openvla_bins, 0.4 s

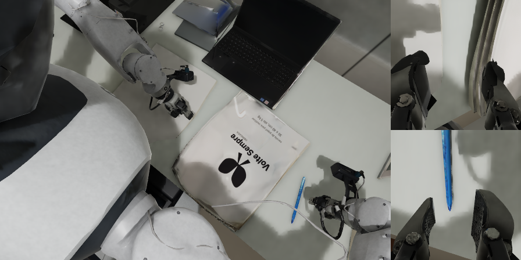R 383 232 722, -12 13 98, 91 42 5, 37. L -40 -58 830, 47 48 74, 71 31 -64, 48. Camera 843, 0 -31 -95

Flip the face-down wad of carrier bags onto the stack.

128 128 128 128 128 128 81 128 128 128 128 128 128 101
